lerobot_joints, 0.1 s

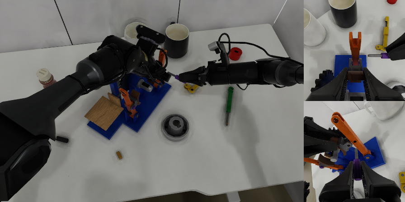R joints -2 123 -70 87 61 -89, 435 -115 109, 28 88 -39, 58 -47 -67, 10. L joints -37 122 -101 1 39 1, 448 -25 137, 43 -34 -83, -62 -78 0, 24. Camera 24 15 687, 50 -4 -86, -8 -100 0
{"right_j1.pos": -1.9, "right_j2.pos": 123.0, "right_j3.pos": -70.4, "right_j4.pos": 86.8, "right_j5.pos": 61.2, "right_j6.pos": -89.0, "right_grip.pos": 10, "left_j1.pos": -37.1, "left_j2.pos": 122.2, "left_j3.pos": -101.5, "left_j4.pos": 1.4, "left_j5.pos": 38.9, "left_j6.pos": 1.4, "left_grip.pos": 24}

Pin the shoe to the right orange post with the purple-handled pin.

{"right_j1.pos": -1.9, "right_j2.pos": 123.0, "right_j3.pos": -70.4, "right_j4.pos": 86.8, "right_j5.pos": 61.2, "right_j6.pos": -89.0, "right_grip.pos": 0, "left_j1.pos": -37.0, "left_j2.pos": 122.9, "left_j3.pos": -102.7, "left_j4.pos": 1.3, "left_j5.pos": 39.6, "left_j6.pos": 1.5, "left_grip.pos": 0}
